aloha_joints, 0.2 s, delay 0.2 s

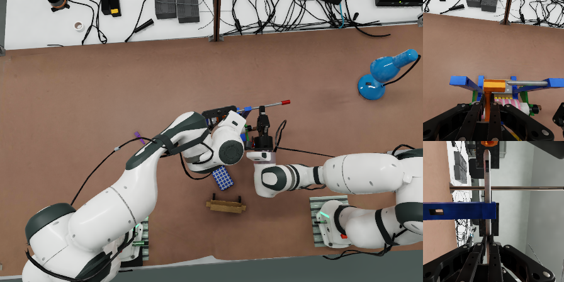R joints 3 22 57 -142 -127 84 61, 485 -154 283, 100 -4 8, -8 -1 100, 10. L joints -46 11 -9 -111 31 130 -82, 439 28 275, 45 3 -89, 11 -99 2, 14. Camera 237 72 1203, 14 -1 -99, -7 -100 0
[-0.799, 0.195, -0.156, -1.930, 0.540, 2.276, -1.427, 0.16, 0.059, 0.382, 1.002, -2.474, -2.213, 1.460, 1.064, 0.11]

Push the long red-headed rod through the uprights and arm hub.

[-0.810, 0.217, -0.141, -1.907, 0.564, 2.266, -1.440, 0.00, 0.054, 0.373, 1.004, -2.481, -2.211, 1.462, 1.072, 0.00]
